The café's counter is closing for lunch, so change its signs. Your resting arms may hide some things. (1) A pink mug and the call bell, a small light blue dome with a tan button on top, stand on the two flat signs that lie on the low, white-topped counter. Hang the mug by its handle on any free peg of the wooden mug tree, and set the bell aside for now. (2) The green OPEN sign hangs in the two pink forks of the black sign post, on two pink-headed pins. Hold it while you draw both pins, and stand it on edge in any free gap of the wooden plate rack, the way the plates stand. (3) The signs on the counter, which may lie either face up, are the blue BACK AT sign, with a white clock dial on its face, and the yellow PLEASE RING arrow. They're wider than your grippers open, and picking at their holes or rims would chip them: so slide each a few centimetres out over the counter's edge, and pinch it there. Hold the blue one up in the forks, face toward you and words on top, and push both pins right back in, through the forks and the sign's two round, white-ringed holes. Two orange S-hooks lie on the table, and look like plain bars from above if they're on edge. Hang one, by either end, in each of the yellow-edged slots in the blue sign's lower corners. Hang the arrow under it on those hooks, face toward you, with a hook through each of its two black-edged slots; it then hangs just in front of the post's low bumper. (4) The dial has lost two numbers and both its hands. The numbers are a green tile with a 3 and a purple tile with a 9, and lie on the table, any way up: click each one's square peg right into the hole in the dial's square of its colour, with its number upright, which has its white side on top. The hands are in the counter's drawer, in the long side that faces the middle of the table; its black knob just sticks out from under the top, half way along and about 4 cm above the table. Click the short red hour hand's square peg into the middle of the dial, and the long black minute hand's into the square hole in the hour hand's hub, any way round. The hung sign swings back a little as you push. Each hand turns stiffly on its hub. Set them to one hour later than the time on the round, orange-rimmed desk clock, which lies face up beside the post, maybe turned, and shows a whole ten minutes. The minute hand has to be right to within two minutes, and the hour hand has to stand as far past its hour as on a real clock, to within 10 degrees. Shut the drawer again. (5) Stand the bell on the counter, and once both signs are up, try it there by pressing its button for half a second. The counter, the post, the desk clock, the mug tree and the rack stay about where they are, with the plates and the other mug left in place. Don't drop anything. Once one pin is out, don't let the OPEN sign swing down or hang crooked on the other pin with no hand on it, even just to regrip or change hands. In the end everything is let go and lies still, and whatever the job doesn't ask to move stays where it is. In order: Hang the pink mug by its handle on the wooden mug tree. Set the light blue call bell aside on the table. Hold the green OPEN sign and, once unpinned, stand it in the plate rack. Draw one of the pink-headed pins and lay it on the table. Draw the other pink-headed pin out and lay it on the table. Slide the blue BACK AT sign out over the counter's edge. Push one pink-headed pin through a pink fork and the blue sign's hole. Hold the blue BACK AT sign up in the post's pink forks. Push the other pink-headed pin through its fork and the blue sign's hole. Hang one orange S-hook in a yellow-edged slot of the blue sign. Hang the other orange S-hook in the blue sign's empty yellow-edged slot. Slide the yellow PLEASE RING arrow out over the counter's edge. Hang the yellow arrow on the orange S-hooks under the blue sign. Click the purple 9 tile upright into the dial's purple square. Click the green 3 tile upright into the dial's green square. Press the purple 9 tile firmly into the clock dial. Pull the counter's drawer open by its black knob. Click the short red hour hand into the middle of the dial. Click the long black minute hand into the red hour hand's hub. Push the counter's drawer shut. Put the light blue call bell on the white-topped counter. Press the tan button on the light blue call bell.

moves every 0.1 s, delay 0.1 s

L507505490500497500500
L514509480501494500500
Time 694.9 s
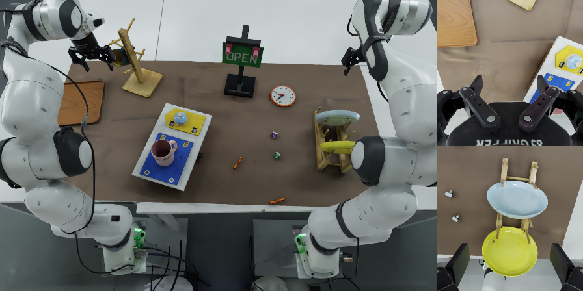C563 R626696417499599484600501501088e608650314 L388702431503600492600497501088e393650317

L524515466501490501500
L532518454502487501500
L539521440502485501460
L542524430503483502460
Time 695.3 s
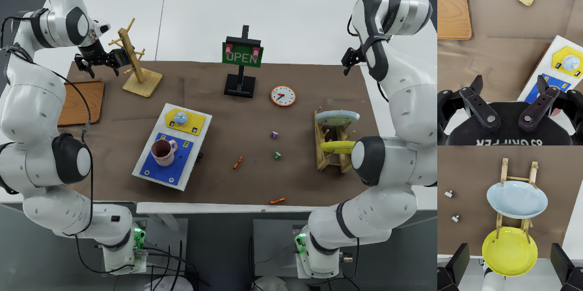C563 R626696417499599484600501501088e608650314 L394707425503600491599498510087e394649311

L544527425503481502460
L544529423504481502470
L544530423504480501486
L543530424505480501495
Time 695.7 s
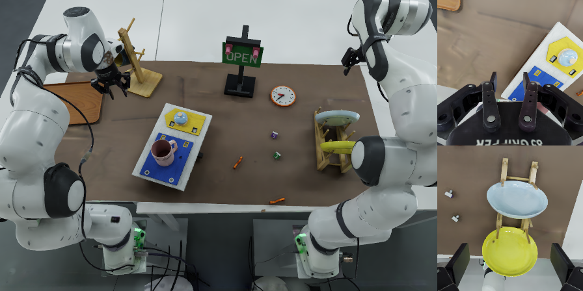C563 R626696417499599484600501501088e608650314 L407714407501600493596501527043e395647292

L543530425505480500500
L543530427505480500500
L543530428505480500500
L542530429505480500500
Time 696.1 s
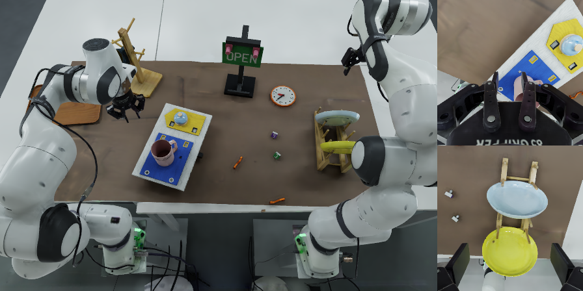C563 R626696417499599484600501501088e608650314 L420722387501600495589502545040e396650273

L538527435504481500500
L533525441505483500500
L527520451505485500500
L523518458504487500500
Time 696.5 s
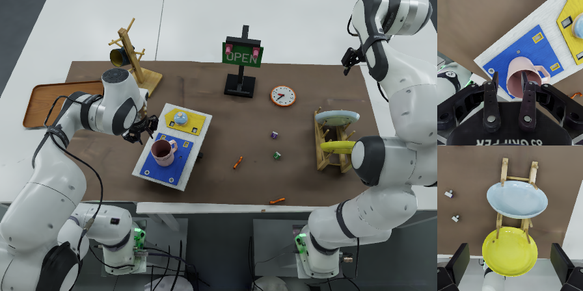C563 R626696417499599484600501501088e608650314 L432730369499600496581503559040e396656257

L514511471504491499500
L507506483503494498500
L502502491503496498500
L502501494502497497500
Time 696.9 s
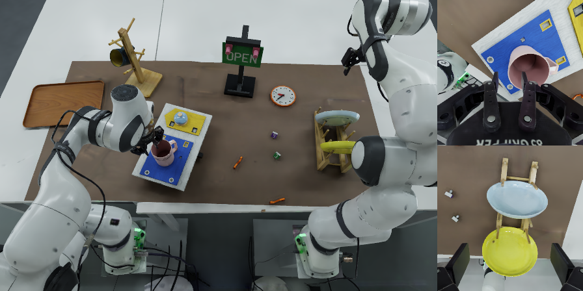C563 R626696417499599484600501501088e608650314 L436734361498600499576502565040e395660249

L502501495502497497500
L502500495501497497500
L501500495501498498500
L500499496
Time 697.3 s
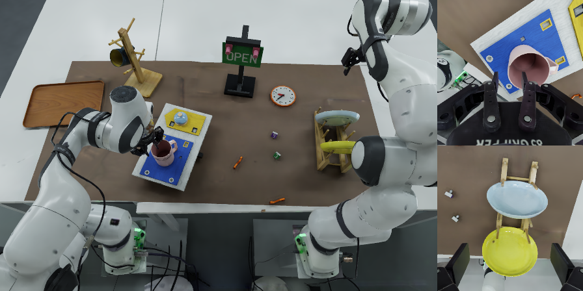C563 R626696417499599484600501501088e608650314 L436734361500600499575501566040e395661248

L500499497
hold
hold
hold
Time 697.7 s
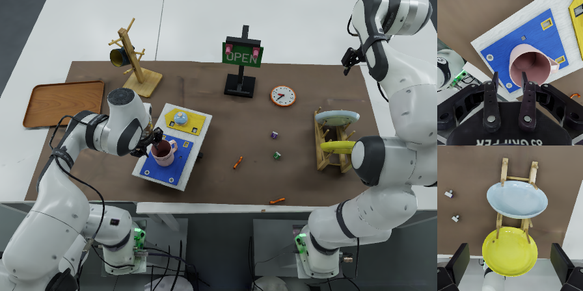C563 R626696417499599484600501501088e608650314 L436734360500600500574500567040e395662247

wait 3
L501511501
L502521500500499500500
L502528500
L502531500
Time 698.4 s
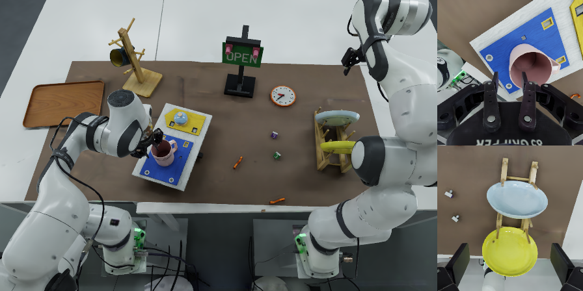C563 R626696417499599484600501501088e608650314 L436737360501600500574499567040e394663246

L501526500
L501521501
L502516501
L503513502
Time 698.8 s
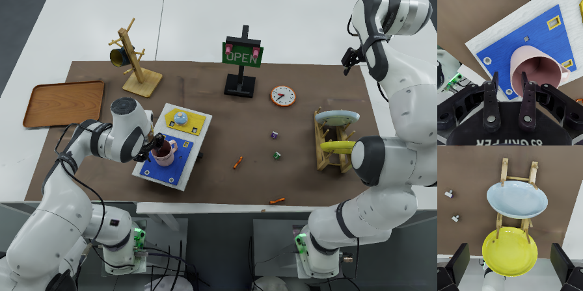C563 R626696417499599484600501501088e608650314 L436744359501600501573499568040e394663246

L503509502
L503506502
L503503502
L503502502
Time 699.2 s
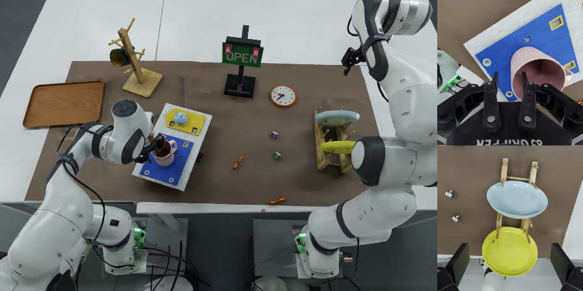C563 R626696417499599484600501501088e608650314 L435746359501600501573498568040e394663246

L503502502499500501460
L502501502499500501460
L502500502499500501462
L501498502499500500479
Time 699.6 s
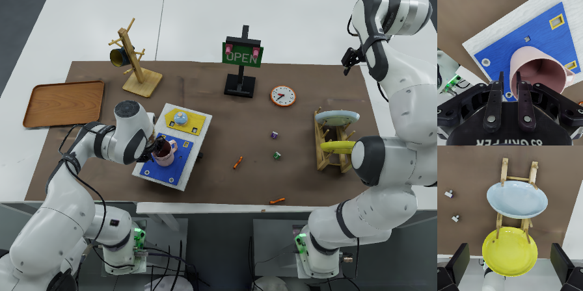C563 R626696417499599484600501501088e608650314 L436747359500600500574500568007e394662247

L501496502500499500493
L500496501500499500495
L499496501500500500495
L499497500500500500495
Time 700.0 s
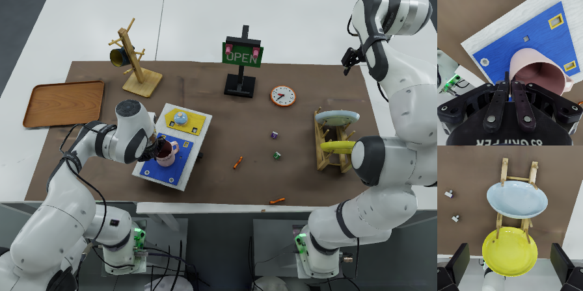C563 R626696417499599484600501501088e608650314 L437747360500600500573500568005e395661248

L498498500
L498499499
L498499498
L499500498
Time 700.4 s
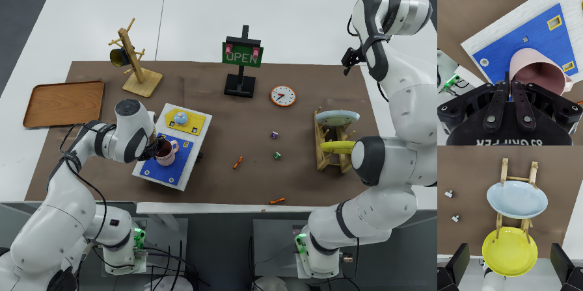C563 R626696417499599484600501501088e608650314 L436747360501600500573500568005e395661248

L499487499
L499475499
L497472509502499498495
L494473519504498496495
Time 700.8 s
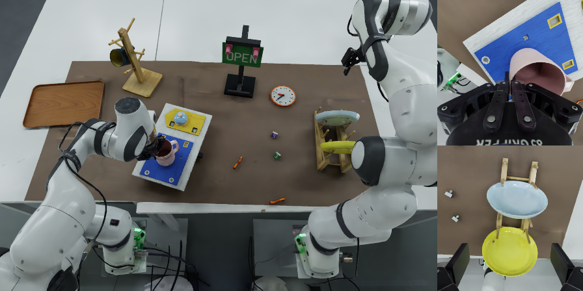C563 R626696417499599484600501501088e608650314 L437744360501600499573500568005e395661248

L489483534507496492495
L485491545508495488495
L484498558511494484495
L485504565512492481495
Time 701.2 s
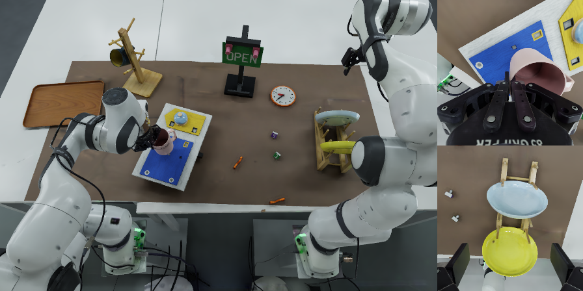C563 R626696417499599484600501501088e608650314 L435737369509599506569490572005e396660250

L485508569512491479495
L484511569512491478495
L484511570513491478495
L484510570513491479495
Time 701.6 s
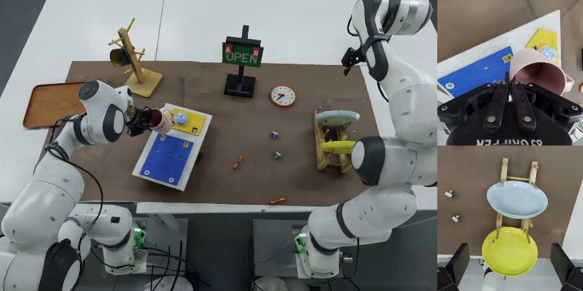C563 R626696417499599484600501501088e608650314 L431736393531592523554463575005e395654261

L485510569512491481495
L488508569512492482495
L490506572511493483495
L490505575510493485495
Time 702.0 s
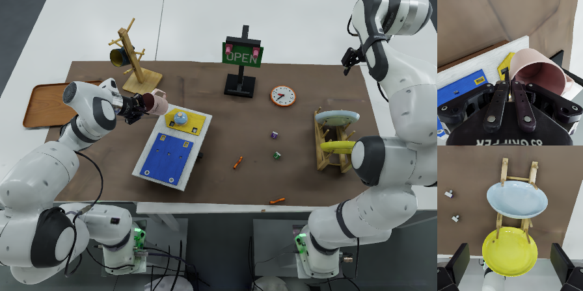C563 R626696417499599484600501501088e608650314 L426737410545582536539446575005e393650273

L489505576509493487495
L489506577508494488495
L489507574508494490495
L489508570507495492495
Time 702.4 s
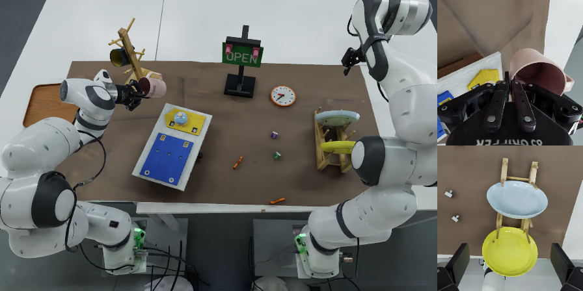C563 R626696417499599484600501501088e608650314 L423736430556569546523434571005e391647292

L490508562506496494495
L492507554505497495495
L493506548504497496495
L493506545504497496495
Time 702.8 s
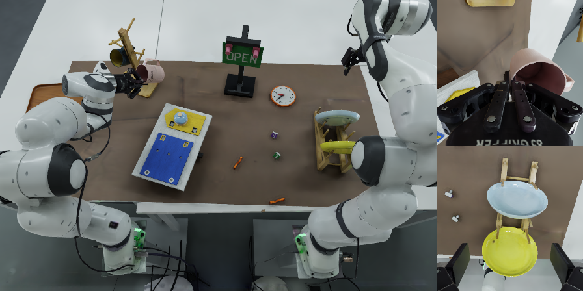C563 R626696417499599484600501501088e608650314 L421737448559561553513428568005e393648308

L495506532503498498495
L497507519
L498507509
L498505503
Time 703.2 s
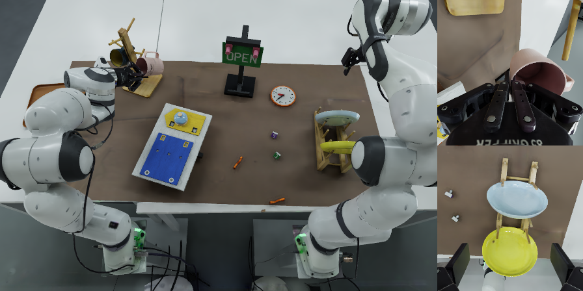C563 R626696417499599484600501501088e608650314 L420737457559558556509426567005e395649316

L498505500
L498505499
L499505499
L500505499
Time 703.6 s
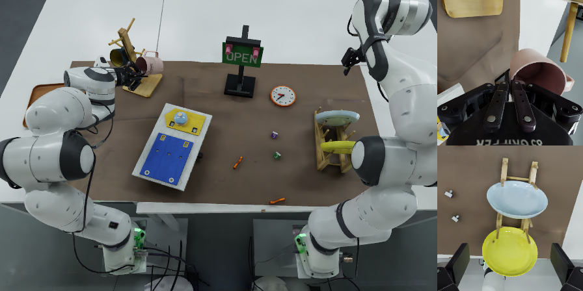C563 R626696417499599484600501501088e608650314 L419737458559558556510426566005e395650317

L501505498
L501503498
L500502499
hold
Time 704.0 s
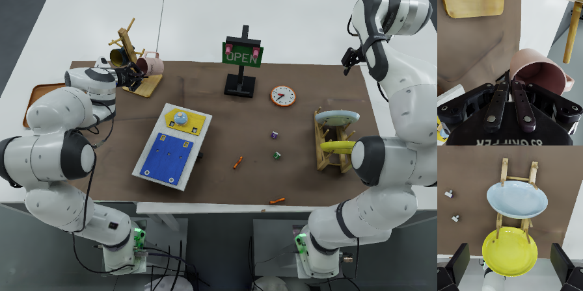C563 R626696417499599484600501501088e608650314 L420739458559558556510426566005e395650317

hold
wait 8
L495500502499496502495
L490502505497493504495
L484505509497493503495
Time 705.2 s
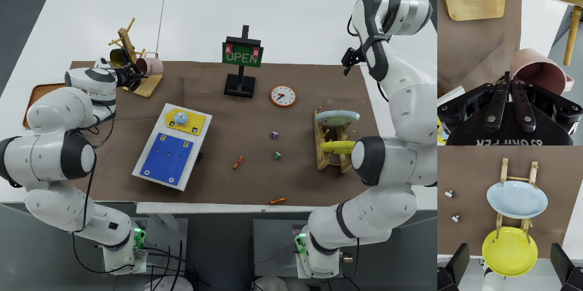C563 R626696417499599484600501501088e608650314 L418739459556559558510426566005e395650317

L482507511497496501495
L479509513497498501495
L477510515
L480509516
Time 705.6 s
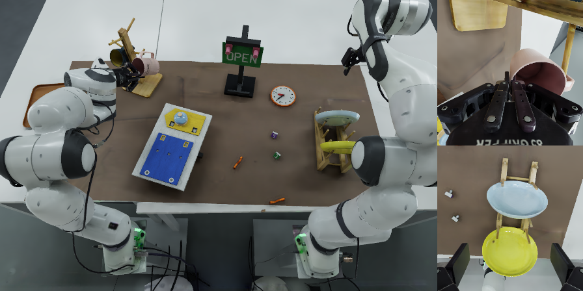C563 R626696417499599484600501501088e608650314 L414741460553560560508427567005e395650318

L483508516
L486508515
L488508514
L489507513
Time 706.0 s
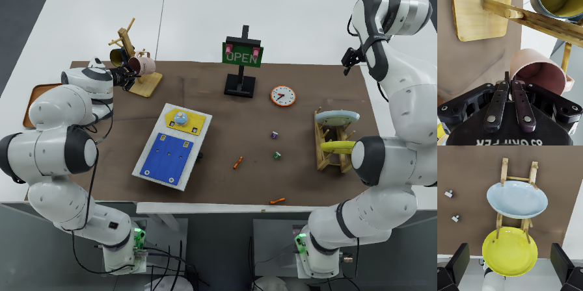C563 R626696417499599484600501501088e608650314 L409742462552561560507427568005e395651321

L491506511
L494507510
L497508509
L498508508
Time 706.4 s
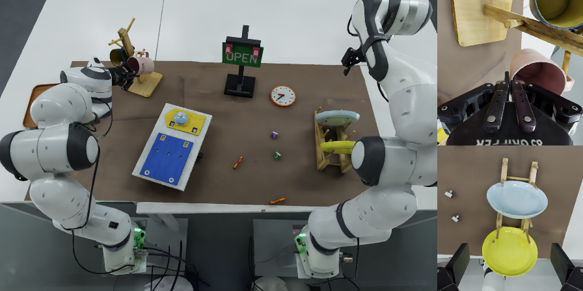C563 R626696417499599484600501501088e608650314 L408744464552561560507427568005e395652323

L498508507
L498507507
L498506506
L498506506
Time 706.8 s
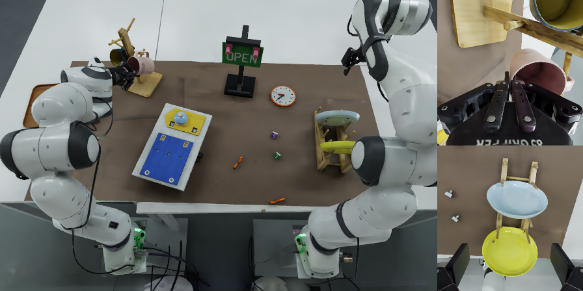C563 R626696417499599484600501501088e608650314 L408744465552561560507427568005e396652324

L498505505
L498505505
L498505505
L498504504
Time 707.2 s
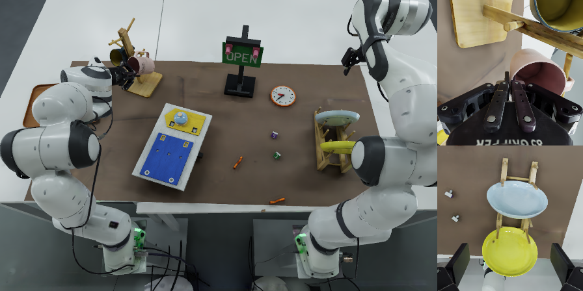C563 R626696417499599484600501501088e608650314 L408745465553561559508427568005e396652325

L499503502
hold
hold
L501499498
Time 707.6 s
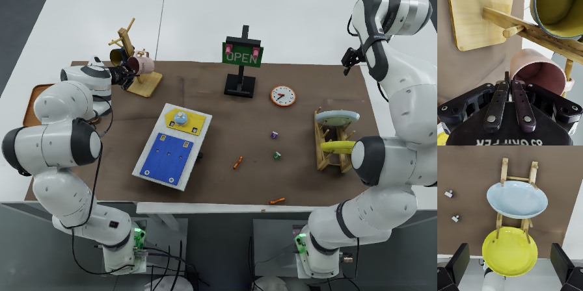C563 R626696417499599484600501501088e608650314 L407746466553561559508428569005e396653327

L501499498
L501499498
L501499498
L501499498
L501499498
L501499498
